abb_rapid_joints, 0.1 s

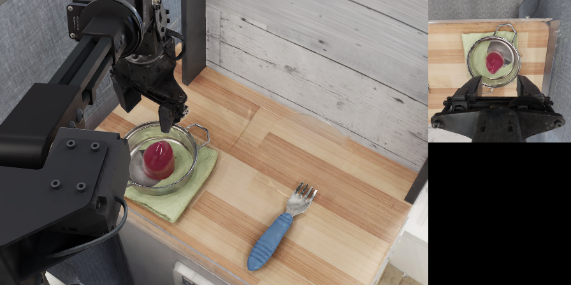R joints 27 5 17 1 65 27, 268 150 106, -1 0 -100, 1 100 0, 45. Camera -18 -132 612, 47 32 -82, 56 -83 0
MoveAbsJ [26.7,4.5,16.9,1.0,65.3,27.1], vmax, fine, tool0;
g_MoveTo 45.0;

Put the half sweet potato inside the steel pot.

MoveAbsJ [26.9,4.5,14.7,0.9,67.0,27.4], vmax, fine, tool0;
g_MoveTo 43.8;
